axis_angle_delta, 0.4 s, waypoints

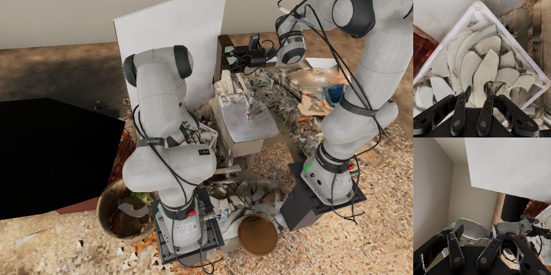R 490 -21 291, 14 99 0, 20 -3 -98, 78. L 467 196 -181, 13 -8 -99, -5 -100 8, 44. Camera -361 316 990, 56 -18 -81, -29 -96 1

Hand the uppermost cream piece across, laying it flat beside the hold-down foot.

right position: 0.0 0.0 0.0; rotation: 0.73 0.07 0.68 0.2; gripper: 7.8
left position: 0.2 -0.2 0.0; rotation: -0.57 -0.82 -0.02 1.2; gripper: 2.7
